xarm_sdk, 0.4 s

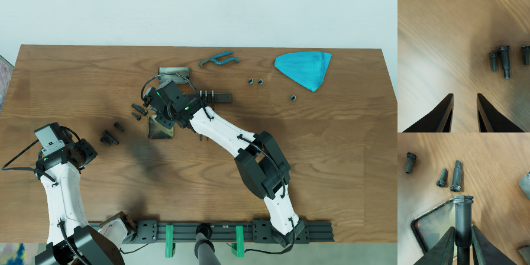R 403 155 95, 36 50 -79, 87 -49 9, 17. L 236 396 120, 33 21 -92, 67 -74 7, 25. Camera 33 34 909, 34 -2 -94, 0 -100 2
right.set_servo_cartesian([402.5, 155.0, 95.2, 173.8, -37.5, 64.3])
right.set_gripper_position(160)
left.set_servo_cartesian([236.0, 395.9, 120.4, 175.7, -22.6, 43.5])
left.set_gripper_position(238)

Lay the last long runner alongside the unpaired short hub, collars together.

right.set_servo_cartesian([398.5, 227.6, 97.7, 176.4, -41.7, 57.3])
right.set_gripper_position(0)
left.set_servo_cartesian([216.5, 406.3, 120.0, 177.3, -25.9, 42.1])
left.set_gripper_position(234)
